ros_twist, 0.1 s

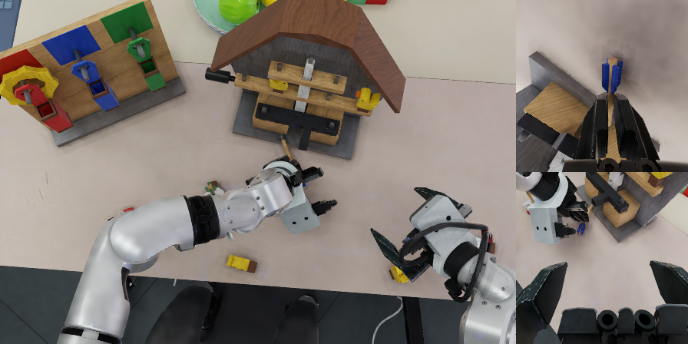R 261 -237 142, 59 54 -60, 72 -69 8, 82. L 349 -92 21, 47 -23 -86, -35 84 -41, 6. Camera 141 -49 820, 24 2 -97, 7 -100 0

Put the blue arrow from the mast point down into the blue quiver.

right_twist: {linear: {x: 0.000, y: 0.000, z: 0.000}, angular: {x: 0.00, y: 0.00, z: 0.00}}
right_gripper: {position: 0.082}
left_twist: {linear: {x: -0.032, y: -0.012, z: 0.064}, angular: {x: 0.00, y: 0.00, z: 0.00}}
left_gripper: {position: 0.000}
